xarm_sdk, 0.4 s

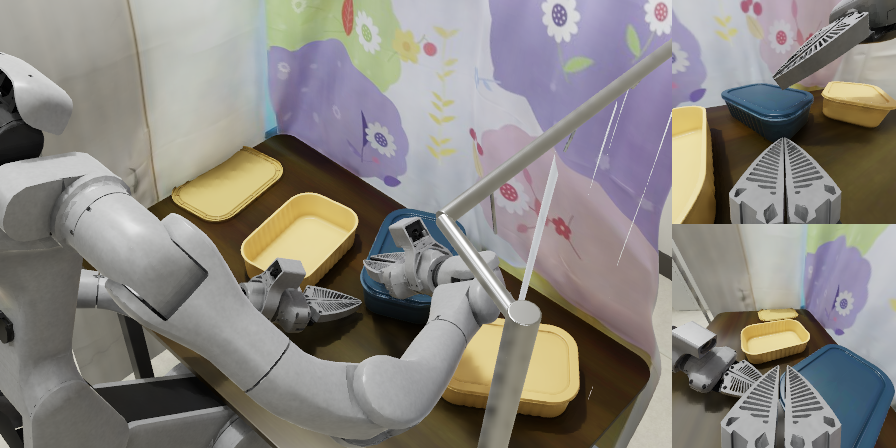R 513 -92 134, 15 80 -59, 99 -17 4, 9. L 481 -76 29, 83 -38 -41, -41 -91 1, 0. Camera -289 -806 1255, 51 51 -69, 71 -70 0
right.set_servo_cartesian([512.9, -92.5, 134.1, 176.6, -54.1, 83.3])
right.set_gripper_position(64)
left.set_servo_cartesian([481.4, -76.5, 29.4, 178.7, -66.1, -23.3])
left.set_gripper_position(0)

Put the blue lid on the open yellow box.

right.set_servo_cartesian([512.4, -104.8, 103.8, 163.1, -53.7, 104.8])
right.set_gripper_position(231)
left.set_servo_cartesian([479.4, -75.8, 27.4, 179.8, -65.7, -24.3])
